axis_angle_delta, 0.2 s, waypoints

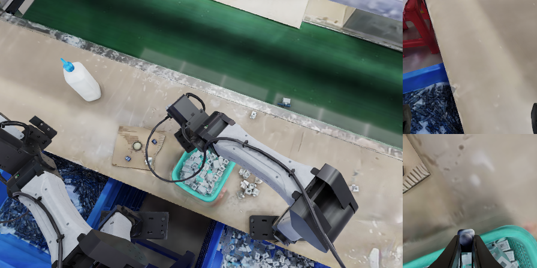R 271 60 102, 28 25 -93, 65 -76 -1, 12. L 227 505 183, 51 63 -58, 77 -63 0, 97. Camera 48 20 814, 30 1 -96, 2 -100 0

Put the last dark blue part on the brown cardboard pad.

right position: 0.8 4.3 1.2; rotation: 0.46 -0.84 0.29 2.0; gripper: 0.0
left position: 0.0 0.0 0.0; rotation: -0.71 0.60 -0.37 0.1; gripper: 9.8
